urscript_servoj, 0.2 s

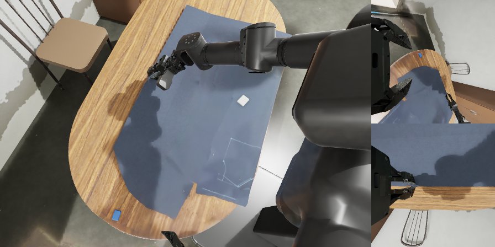R joints -50 -12 46 -16 47 -10 17, 651 -248 43, 61 13 -78, 77 13 63, 9. L joints 54 9 27 -134 9 22 -32, 263 323 186, 77 -25 -59, -30 -95 1, 95. Camera 187 222 986, 20 -33 -92, -86 -51 0
servoj([-0.8729, -0.2060, 0.8047, -0.2755, 0.8238, -0.1750, 0.2913]) # right
rq_move(231) # right
servoj([0.9469, 0.1496, 0.4777, -2.3459, 0.1646, 0.3778, -0.5606]) # left
rq_move(0) # left

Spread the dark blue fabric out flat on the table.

servoj([-0.8729, -0.2016, 0.8105, -0.2727, 0.8198, -0.1696, 0.2878]) # right
rq_move(178) # right
servoj([0.9049, 0.2180, 0.4682, -2.3259, 0.1439, 0.4183, -0.5795]) # left
rq_move(3) # left
